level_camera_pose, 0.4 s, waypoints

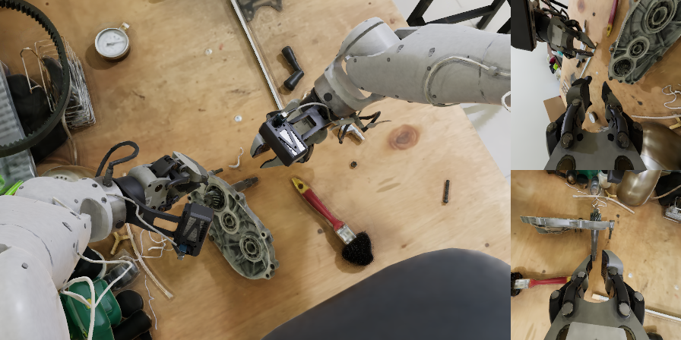R 10 925 264, -69 56 -46, -60 -9 79, 16. L -91 862 220, 66 63 41, -31 72 -62, 17. Camera 1017, 0 97 26, 100 0 0
R502731316431556454440491579016 L477716305566563541469572438017

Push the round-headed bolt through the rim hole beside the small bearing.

R531733316455581461422487562015 L481692304565563541479567429016
